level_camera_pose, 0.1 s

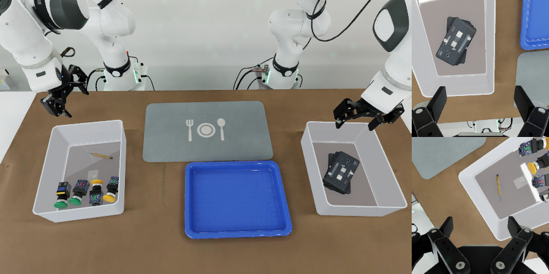R -383 613 556, 8 99 13, -39 15 -91, 88. L 418 572 449, -1 100 10, -100 -2 7, 88. Camera 853, 2 81 58, 100 -2 0
R404653389508599513461515409088 L605643362499600510400498507088

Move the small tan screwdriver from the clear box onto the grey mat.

R404657396514598511488513402088
